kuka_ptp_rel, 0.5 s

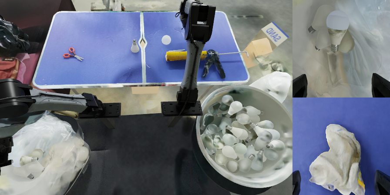R joints -6 138 111 -61 33 83, 458 -349 246, -2 -54 -84, -100 0 3, 86. L joints 117 124 82 -35 3 11, -193 609 200, -6 22 -98, 96 27 1, 73. Camera -256 1 938, 41 -4 -91, -4 -100 2

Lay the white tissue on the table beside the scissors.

R: PTP_REL {A1 -0.28, A2 0.68, A3 -1.43, A4 2.46, A5 -0.02, A6 -0.41}
R: GRIP(86.2)
L: PTP_REL {A1 0.08, A2 0.00, A3 0.00, A4 0.00, A5 0.00, A6 0.00}
L: GRIP(73.7)
